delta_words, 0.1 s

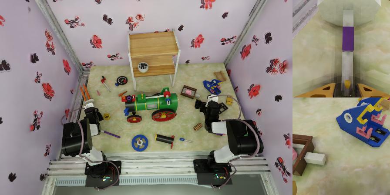R 377 890 510, 21 43 88, 97 1 -24, 93. L -376 942 460, -35 61 71, 90 1 44, 19. Camera 961, -2 85 53, 100 2 0

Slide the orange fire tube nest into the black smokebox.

R right 0 L left 4 down 2 away 9 tipaway 1 close 1
